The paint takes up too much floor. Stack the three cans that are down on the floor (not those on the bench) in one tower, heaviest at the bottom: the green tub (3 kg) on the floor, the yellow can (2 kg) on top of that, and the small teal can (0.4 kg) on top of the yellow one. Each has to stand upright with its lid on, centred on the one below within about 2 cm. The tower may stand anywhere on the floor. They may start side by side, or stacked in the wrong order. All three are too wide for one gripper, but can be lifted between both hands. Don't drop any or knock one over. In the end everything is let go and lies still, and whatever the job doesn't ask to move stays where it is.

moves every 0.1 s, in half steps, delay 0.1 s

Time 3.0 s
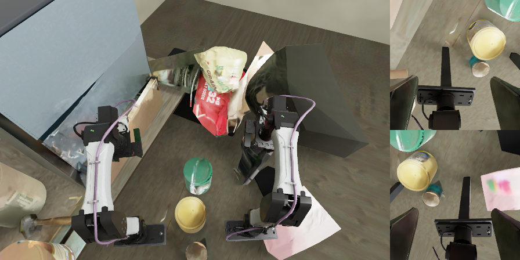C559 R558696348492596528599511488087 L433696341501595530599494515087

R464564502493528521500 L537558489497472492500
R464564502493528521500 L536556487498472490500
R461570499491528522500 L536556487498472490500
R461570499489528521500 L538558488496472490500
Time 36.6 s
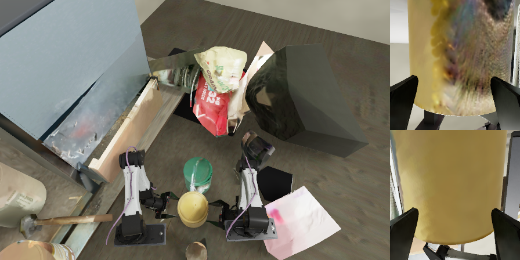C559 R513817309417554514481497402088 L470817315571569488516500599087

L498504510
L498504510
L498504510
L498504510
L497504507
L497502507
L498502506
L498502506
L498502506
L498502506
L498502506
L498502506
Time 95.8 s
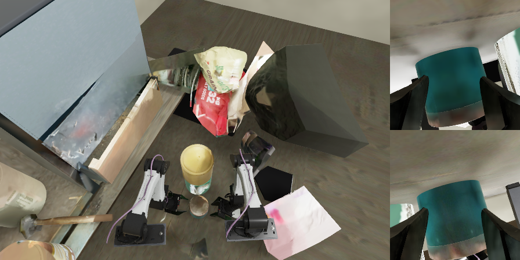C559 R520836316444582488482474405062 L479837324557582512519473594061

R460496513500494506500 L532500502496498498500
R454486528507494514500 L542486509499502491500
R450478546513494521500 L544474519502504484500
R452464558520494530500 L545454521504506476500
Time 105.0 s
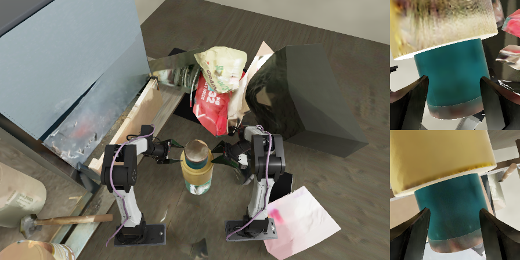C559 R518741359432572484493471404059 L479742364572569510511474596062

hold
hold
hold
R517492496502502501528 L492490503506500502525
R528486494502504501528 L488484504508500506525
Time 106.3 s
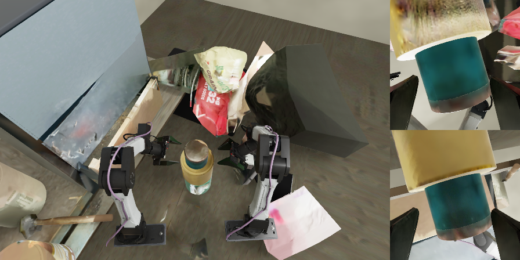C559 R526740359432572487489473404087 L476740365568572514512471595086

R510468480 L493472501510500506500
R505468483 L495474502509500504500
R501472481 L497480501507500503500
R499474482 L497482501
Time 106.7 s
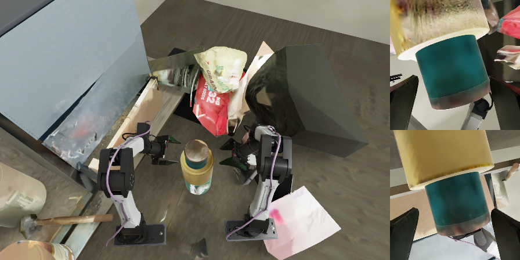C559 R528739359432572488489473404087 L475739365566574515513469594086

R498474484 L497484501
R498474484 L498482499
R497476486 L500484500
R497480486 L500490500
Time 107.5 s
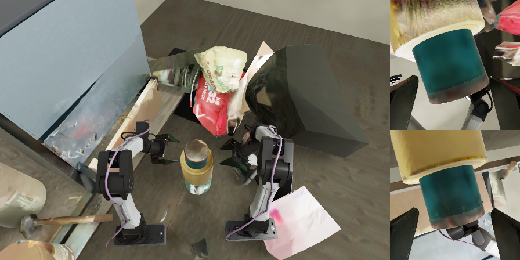C559 R528736357432572488489474404087 L474736365565574517513466593086

L499504497
L501504498
L501504498
L501504498
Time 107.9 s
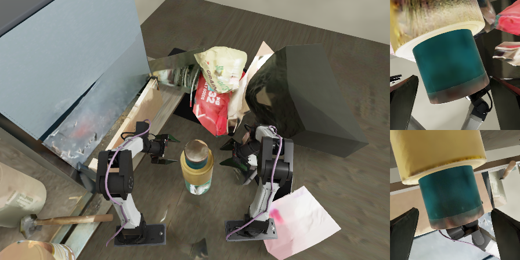C559 R528736357432572488489473404087 L474736365565574517513466593086

L501504498
L501504498
L501504498
L501504498
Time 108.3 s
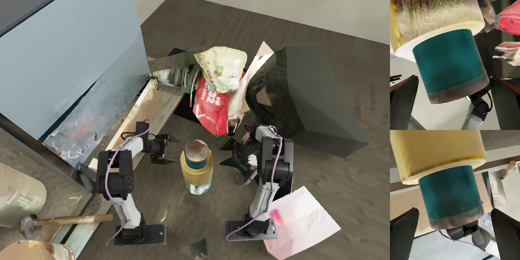C559 R528736357432572488489473404087 L474736365565574517513466593086

L501504498
L501504498
L501504498
L501504498
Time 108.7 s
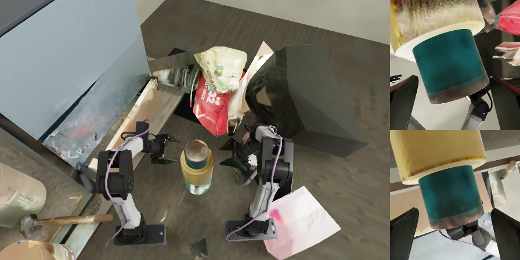C559 R528736357432572488489473404087 L474736365565574517513466593086

done
